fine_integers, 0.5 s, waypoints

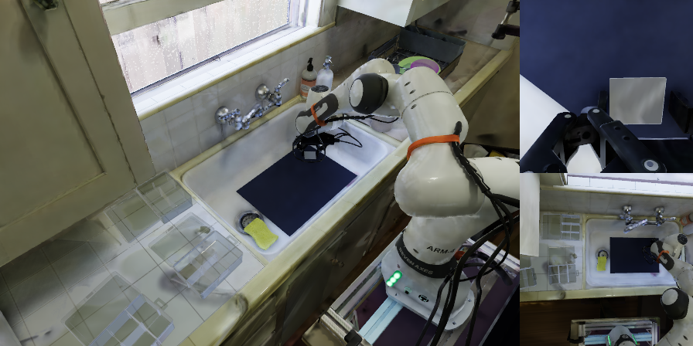R 613 -333 -159, 0 -1 -100, 71 70 -1, 61. Camera -49 565 868, 51 -46 -73, -67 -74 0
61284,-33259,-15899,12136,28881,-169,6138

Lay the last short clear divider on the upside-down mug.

61376,-33379,-16310,12067,28860,-142,6087
